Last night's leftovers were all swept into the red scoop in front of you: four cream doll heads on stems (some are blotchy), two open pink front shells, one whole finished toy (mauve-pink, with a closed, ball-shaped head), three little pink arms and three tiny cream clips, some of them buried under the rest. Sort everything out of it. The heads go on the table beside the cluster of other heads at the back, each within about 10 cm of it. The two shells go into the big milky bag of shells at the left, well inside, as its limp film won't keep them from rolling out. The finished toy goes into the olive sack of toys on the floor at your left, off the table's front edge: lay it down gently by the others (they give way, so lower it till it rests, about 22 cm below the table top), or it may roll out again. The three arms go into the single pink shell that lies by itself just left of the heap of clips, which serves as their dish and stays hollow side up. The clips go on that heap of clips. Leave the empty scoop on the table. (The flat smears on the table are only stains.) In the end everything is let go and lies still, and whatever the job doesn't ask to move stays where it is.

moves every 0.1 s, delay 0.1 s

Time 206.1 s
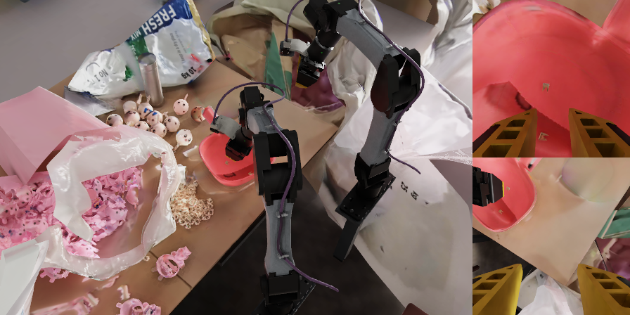C553 R544730495460591498515508599055 L497769460465591521541494591027

L490522496495499504500
L491522496495499504500
L492518496495499504500
L494511496497499503500
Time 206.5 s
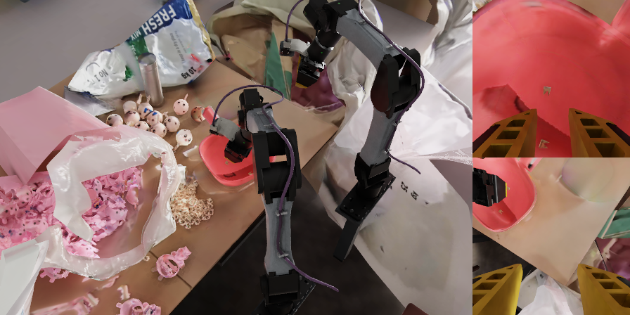C553 R544730495460591498515508599055 L495773460464591519540497591027

L496503499
L498499499
hold
hold
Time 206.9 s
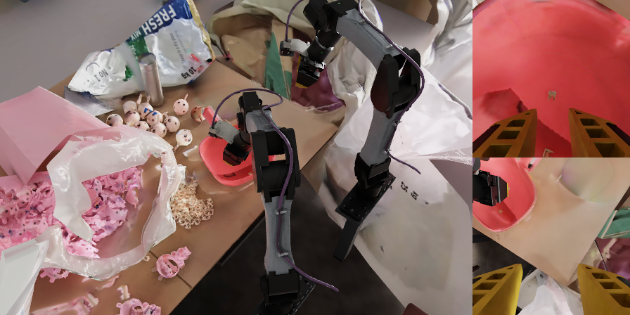C553 R544730495460591498515508599055 L494775459461591517540500592027

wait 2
L499505501
L496512502
L495516503
L494518503
L495519504
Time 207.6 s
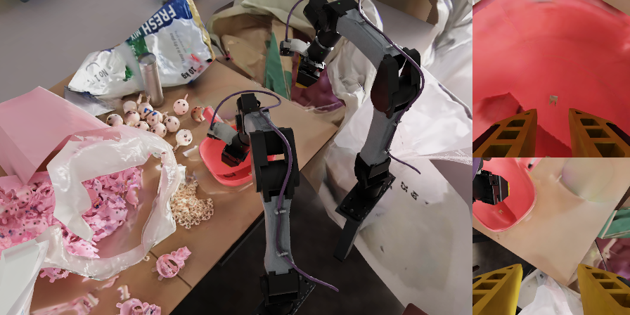C553 R544730495460591498515508599055 L493777460461590517540500592027

L496517505
L496516505
L497516504
L498512503
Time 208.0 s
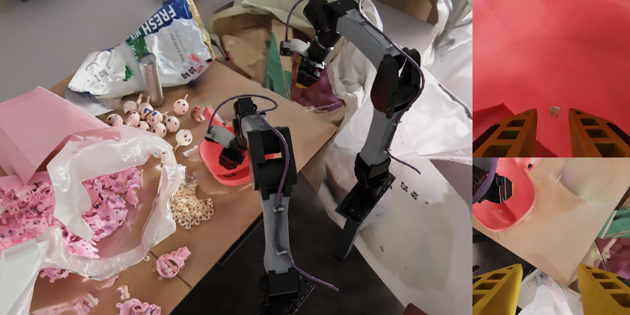C553 R544730495460591498515508599055 L491782460460590517540500592027

L500509503
L501506502
L502505502
L502505501
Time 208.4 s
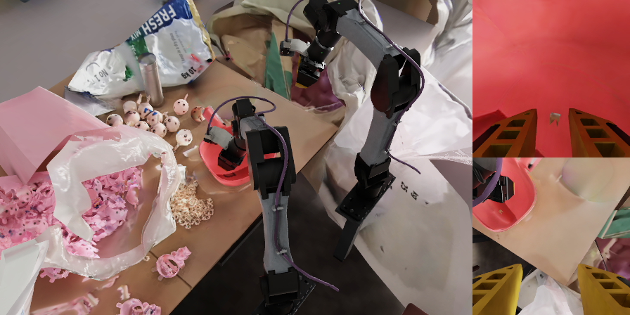C553 R544730495460591498515508599055 L490783461460590517540500592027

L502505501
L502504500499501499473
L502503501500501499473
L503502502500501498491
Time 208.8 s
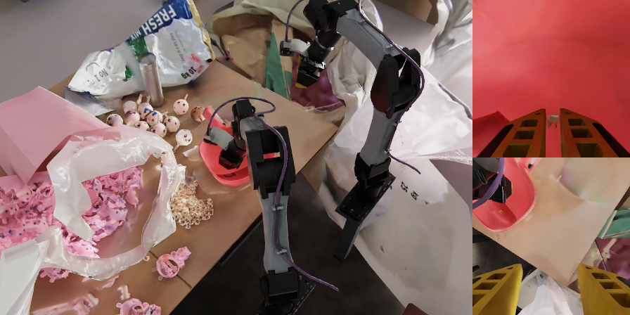C553 R544730495460591498515508599055 L490784461460590517540501592009

L503502502500501498492
L503501501500501498492
L503501501500500498492
L503501501
L502501501
L502501501
L502501501
L502501501
hold
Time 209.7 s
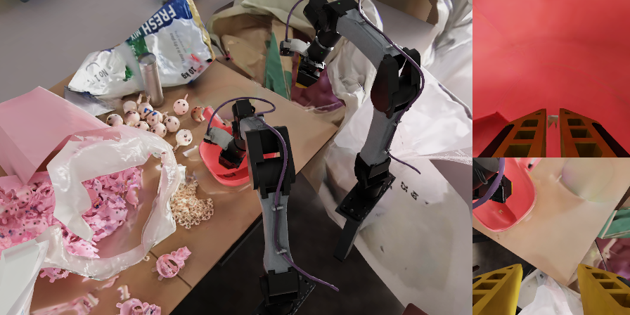C553 R544730495460591498515508599055 L490784461460590517540501592009

hold
hold
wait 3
R493505494500492498500 L505491499
R487511489500484497500 L508481497
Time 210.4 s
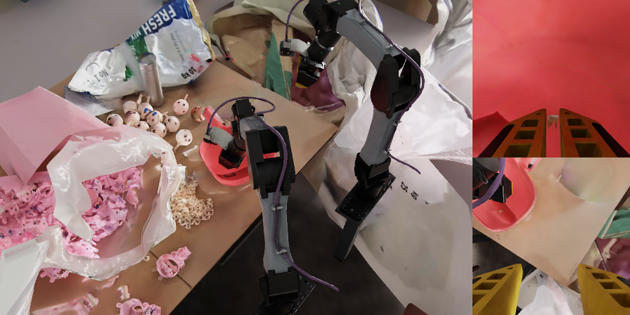C553 R544730495460591498515508599055 L490784461461590516540501592009

R480519482501473495492 L508463495
R475526477501465493492 L506444495
R474529474500461493491 L503426494501500503492
R476530473500460493495 L501412493503501504492
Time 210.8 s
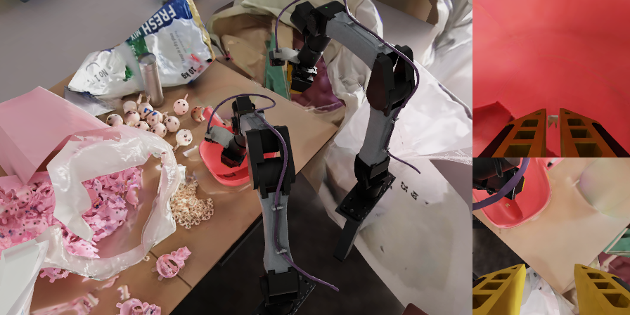C553 R537734491463593490491507599046 L492781461465593514540501592009

R478529472498459495493 L487418472502503502492
R479527471497458496495 L474431452500506499492
R479526470496458498492 L462454433497508496492
R478523470495458499495 L451473422495509495492
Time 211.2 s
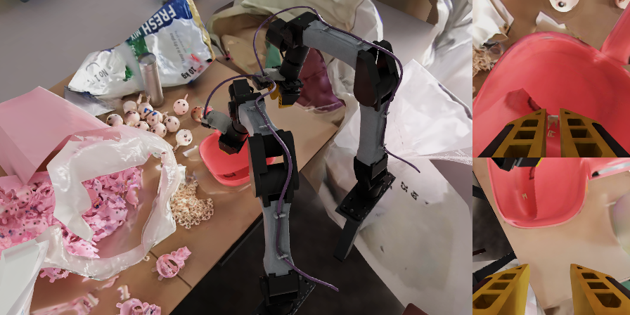C553 R528744483474593476453510588037 L489762456469593519542496591009

R477522468494457500493 L454490423494511494492
R476522467493457501495 L461498429495514494492
R475526462490458503492 L467509439497516495492
R473528459488459504495 L470518445499516496492
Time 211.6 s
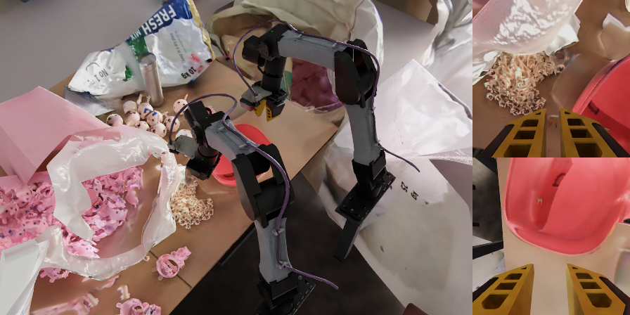C553 R519753476486593465422511561028 L473763432480597512543498590009

R476533455487464504495 L478524463502514499492
R480537454488470504500 L483525479504512503492
R489538457490480503500 L489518495505510506492
R495541462493489502500 L492514503505508507492
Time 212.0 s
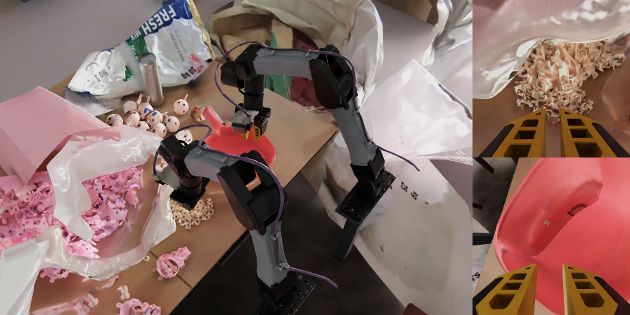C553 R510764464496589454405512530023 L467775417490599511550496587009

R499537470495495500500 L492511505504506507492
R497532477497497501500 L493512502502504506492
R495519486497499501500 L494506500501503505492
R497512490 L494501498500502505492
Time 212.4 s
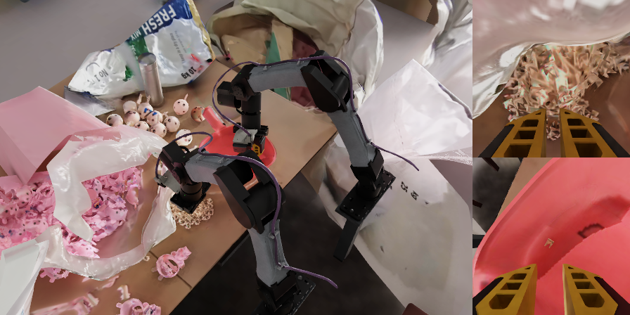C553 R510774456499588452403511522023 L467780419489598514553494584009

R500507492497501499500 L495496498500502505492
R503507491496501497500 L496496497500502504492
R504506491496501497500 L496496496500502504492
R504505490496501496500 L496496496500502504492
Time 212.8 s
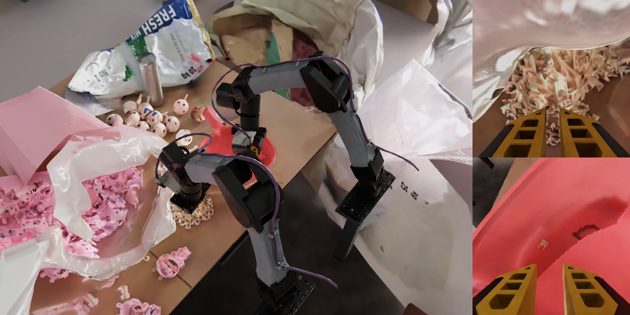C553 R508775457497588452403508522023 L466781419489598515554493584009

R504505491496500496500 L497496496499502504492
R503504493497500497500 L496495496500501504492
R504502495498500498500 L496493498500500503492
R504500497 L496493498500499503492
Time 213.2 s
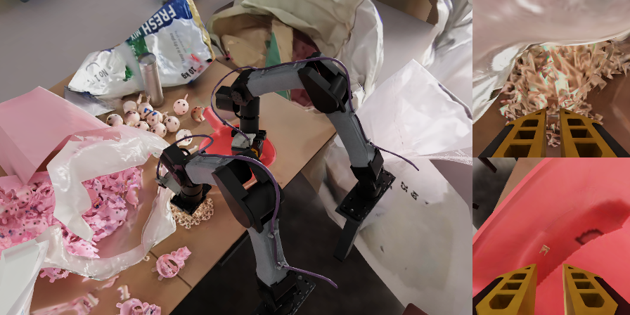C553 R509776455498587450403511522023 L467782419489598515556494583009

R502499499 L495492499501499503492
R501498500 L496493500
R500498500 L498496500
R501498500 L499499500
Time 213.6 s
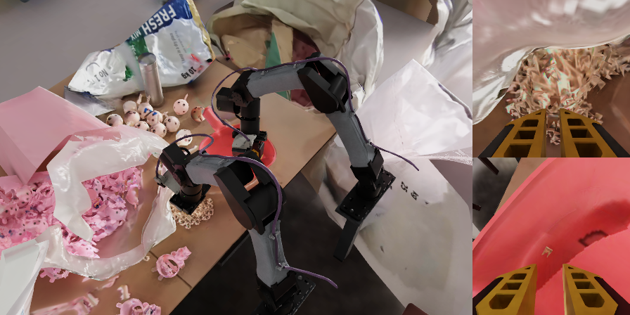C553 R509777454499586449403512522023 L466780419486598516556494583009

R501498500
R501498500
R500498500
R500498500
R500498500
R500498500
R501504498500503499500 L500500500500500500514
R501511496500505498500 L500500500500500500513
R500515494500505498500 L500500500500500500511
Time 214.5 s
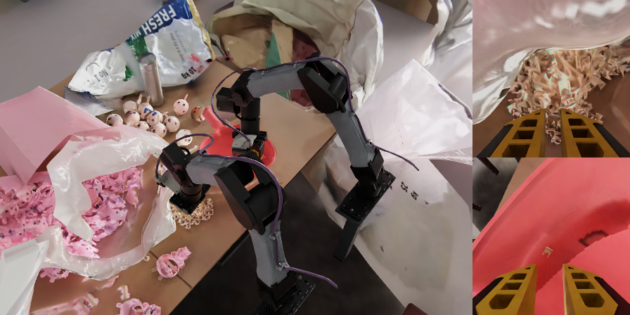C553 R510777454499586449404513523023 L466780419486598516556495583015

R495515494501503501500
R491515496502502503500 L502487499
R491516496502502504500 L503473497
R492516497502501504500 L501455487499500501500
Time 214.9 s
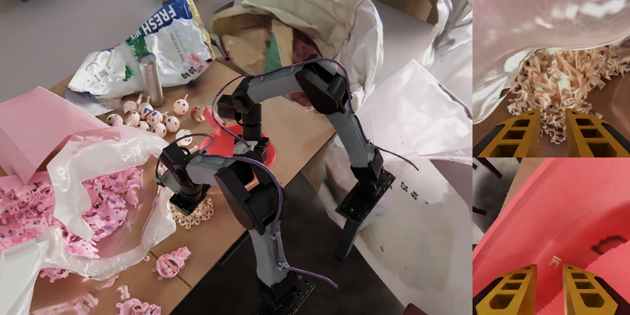C553 R512781451502586448405517526023 L466779418486598516556495583021

R492516497502501504500 L499442479499499502500
R491512500502501504500 L496436466498499503500
R491509501501501504500 L496438455496499502500
R492508501501501503500 L498446453494500501500
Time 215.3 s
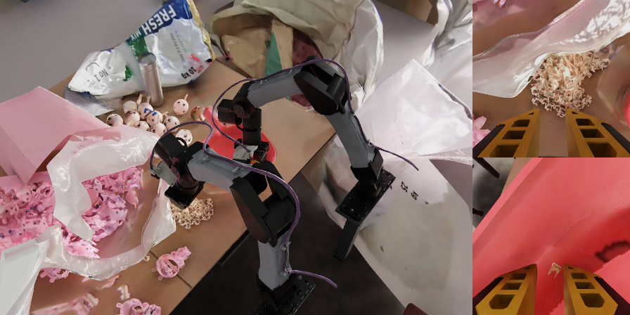C553 R511783449501586449405516526023 L463761413480596519554495584021

R493507501 L501452456494501500500
R494507501 L504465466494502499500
R495507501 L506474474494502498500
R496506501500500502478 L506486484495503498500
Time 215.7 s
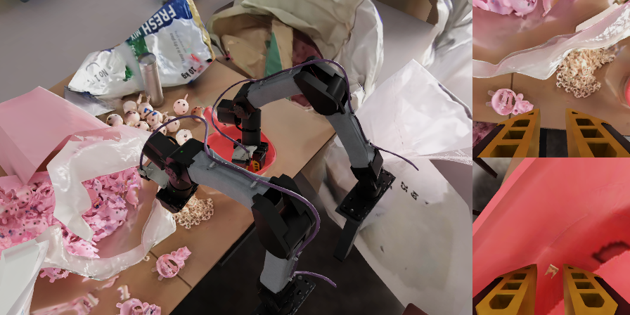C553 R510784449499586449405515527023 L461747401477596516551498586021

R497505501500500501478 L506493491496502498500
R495505503501500502489 L505496495498502498500
R496505503501500502489 L503495497
R496505503501500502489 L502495498
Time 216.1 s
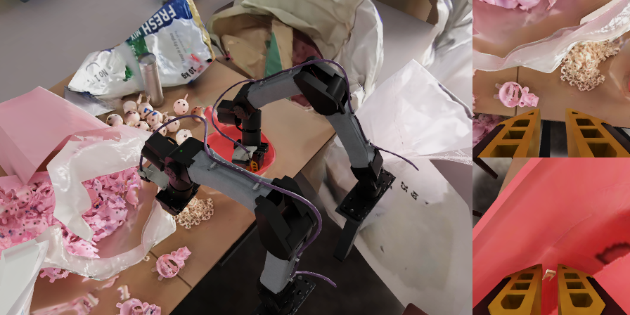C553 R511784449500586449405516527012 L462745399479597513552500585021

R496505502 L502495499
R497505502 L501495500
R497505502 L501496500
R497505502 L501498500
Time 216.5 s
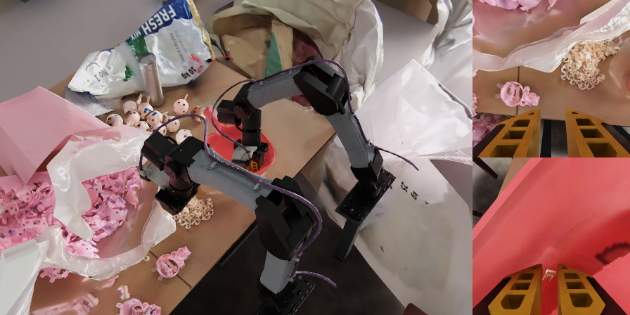C553 R511784449500586449405516527012 L462744398479597513553500585021

R497505502
R497505502
R497505502
R497505502
R497504502
R497505502
R497504502
R497505502
R497504502
R497504502
R497505502
R497505502
R497505502
R497495507 L499499486499496499500
R497484512 L497498472499493499500
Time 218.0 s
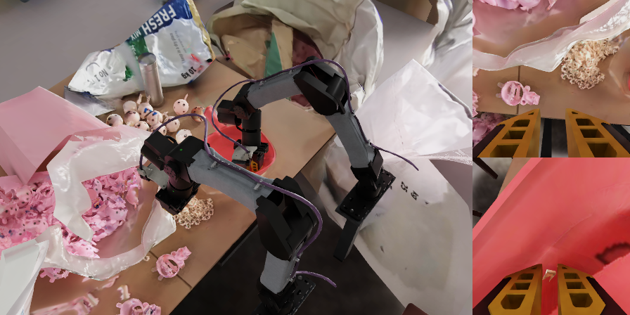C553 R511784449500586449405516527011 L462744398479597513553500585021

R498465513 L496497451499488497500
R498446512 L498499438498486495500
R500431506502500500490 L501503431497485492500
R503421498502500498490 L503506431497486491500
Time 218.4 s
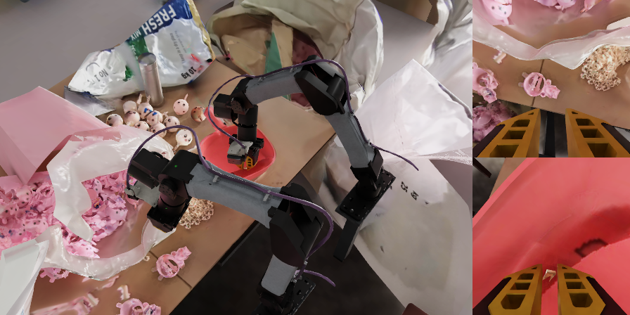C553 R506779452495587450404511527011 L457740381475596509538501593021

R488427479509502499490 L504507433498487490500
R473437463515505499490 L505506435499488491500
R462453448519507500490 L505505444499490491500
R456465448521510501490 L503502453500492493500
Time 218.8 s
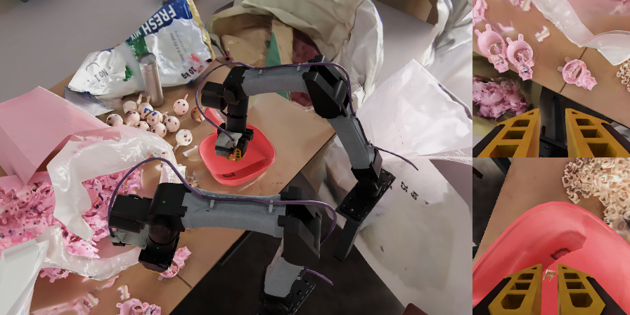C553 R495765445492590458404504528011 L456739356479598501517502599021

R451474460524515504490 L501501469501496495500
R442481469525517506490 L499503479501498495500
R446507477525518506490 L500507493502501495500
R454528482524517505490 L499509500502502495500
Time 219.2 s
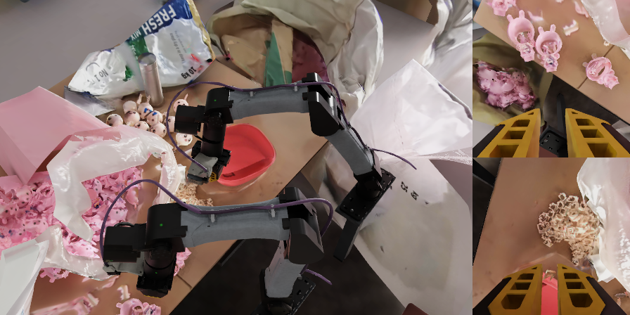C553 R478759425484596476406492532011 L456737344481598498508504600021

R472540496519515503490 L499508504502502495500
R478538507515512505490 L499508504502502495500
R483524514511509507490 L499508504503501496500
R488517515508507506490 L499508504503501496500
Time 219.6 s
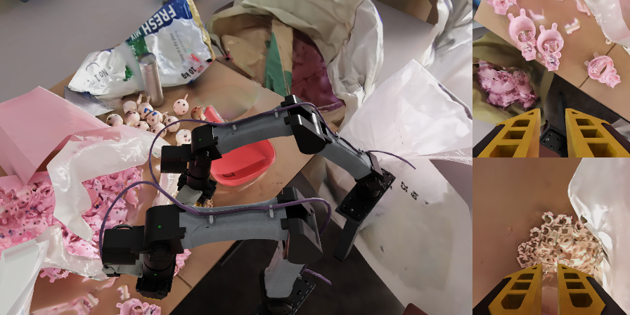C553 R471775417484598491408488538011 L456737343482598498509504600021

R490511515506505505490 L499507504502501497500
R493509514505504504490 L500505502
R496503513505503503490 L500502502
R497498512505503502490
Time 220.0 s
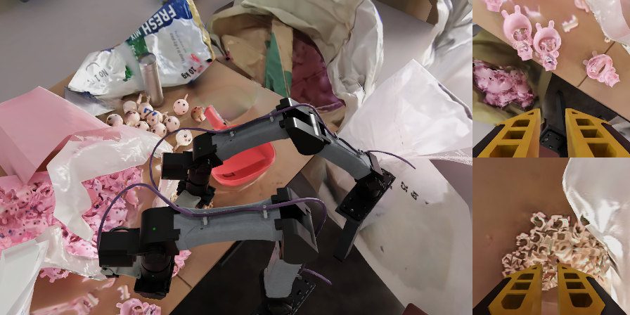C553 R469781418480598494410485541011 L456739344484599500510502600021

R497495512505503502490
R499495513505503501490
R500496513505503500490
R501495513505503500490
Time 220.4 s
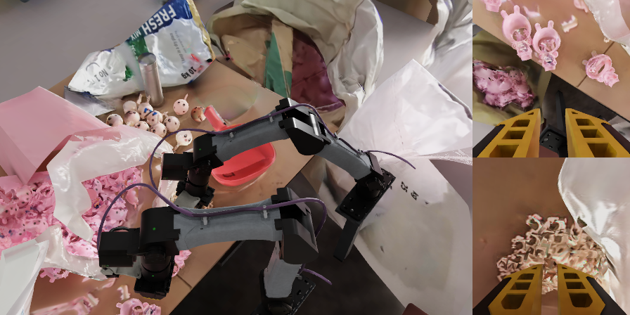C553 R468782418478597494410483541011 L456739344484599500510501600021

R501495510504502500490
R502496507503501499490
R502496504
R501496503
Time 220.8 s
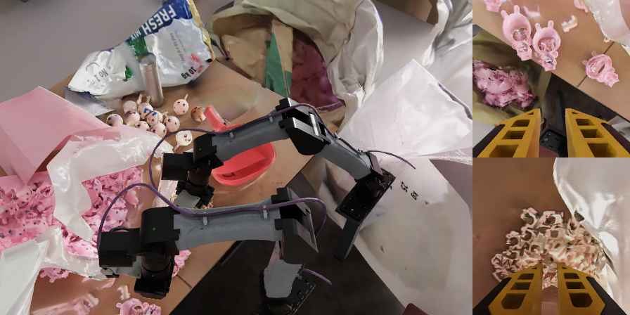C553 R467782420478598498411481541011 L456739344484599500510501600021

R501495501
R501495501
R500495501
R499495500
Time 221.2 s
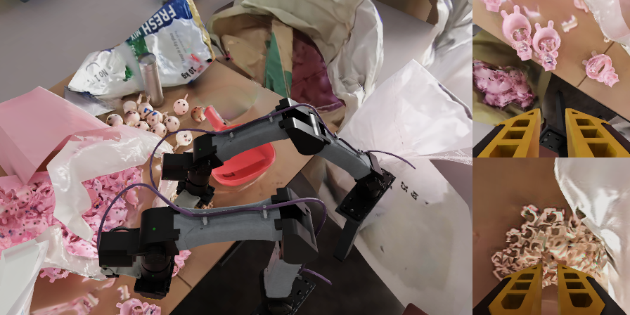C553 R468782420479598499411481541011 L456739344484599500510501600021

R498496500
R499498500
hold
hold
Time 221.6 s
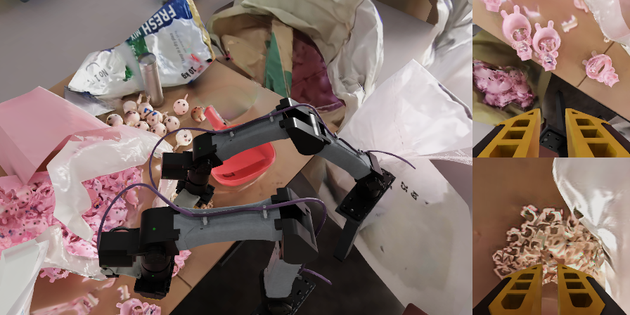C553 R468781420479598499411481541011 L456739344484599500510501600021

R499499500499500501514
R499499500499500501513
R499499500500500501511
hold
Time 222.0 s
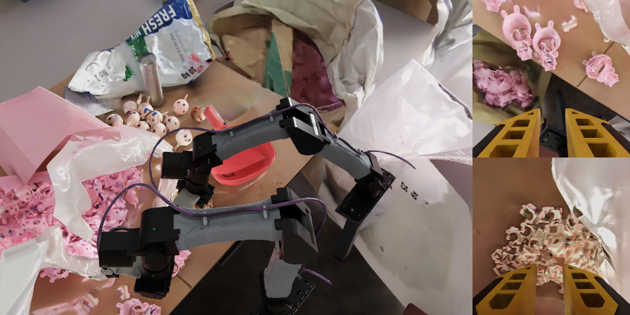C553 R468781420479598499411481541023 L456739344484599500510501600021

hold
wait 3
R503484499
R505469500
R514447500500500501511
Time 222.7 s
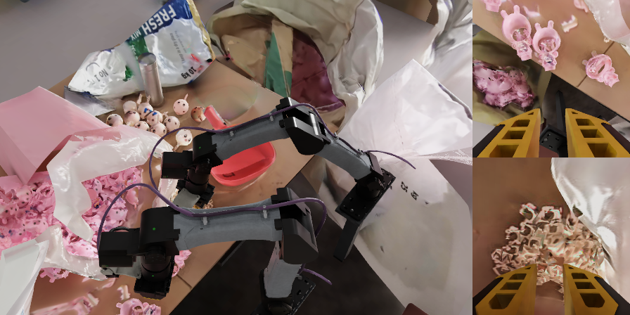C553 R468781420479598499411482542023 L456739344484599500510501600021

R521426501500500502511
R527416501499500503517
R530418502499500502512
R528440502500500500511
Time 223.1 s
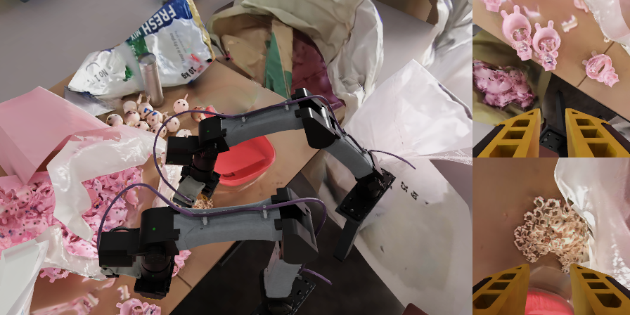C553 R473763421477597499411480542042 L456739344484599500510501600021

R525461502500500497505
R519481501500500496500
R513489501500500497500
R508489501
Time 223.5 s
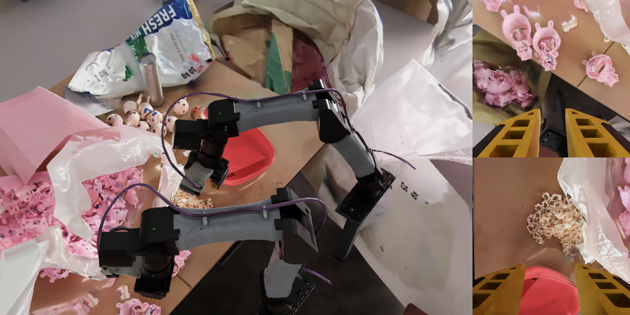C553 R478753421478597499411480542049 L456739344484599500510501600021

R505488500
R505488500
R504488500
R503488500
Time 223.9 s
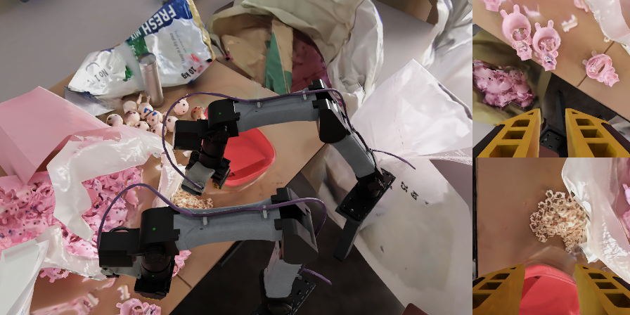C553 R479753421480598499411482542049 L456739344484599500510501600021

R501489500
R500493500
hold
R500502500
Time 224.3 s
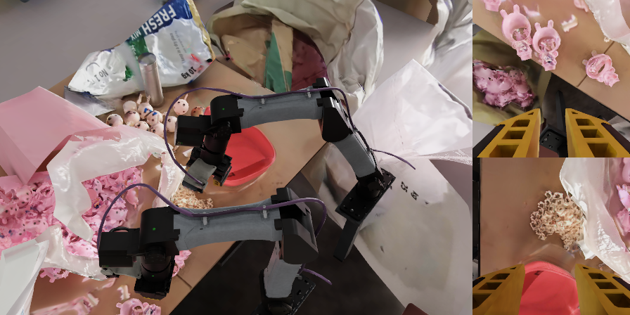C553 R479749422478597499411480542049 L456739344484599500510501600021

R500503500
R499503500
R499503500
R499503500
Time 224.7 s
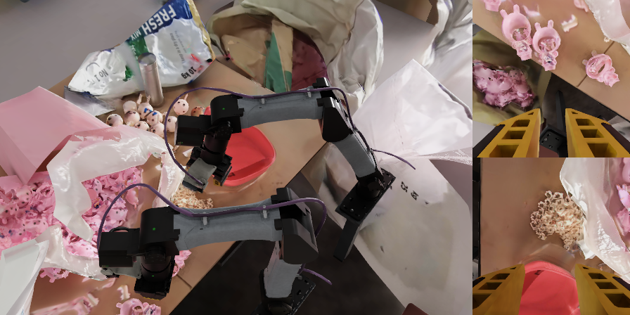C553 R480749422478597499411480542049 L456739344484599500510501600021

R499503500
R499503500
R499502500
R499502500
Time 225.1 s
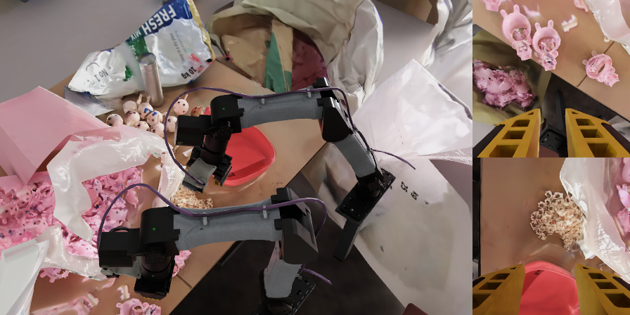C553 R480749422478597499411480542049 L456739344484599500510501600021

R499502500
R500502500
R500502500
R500502500
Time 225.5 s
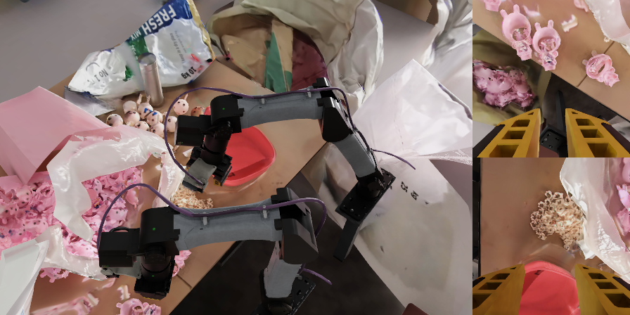C553 R480749422478597499411480542049 L456739344484599500510501600021

R500502500
R500502500
R500502500
R500502500
R500502500
done
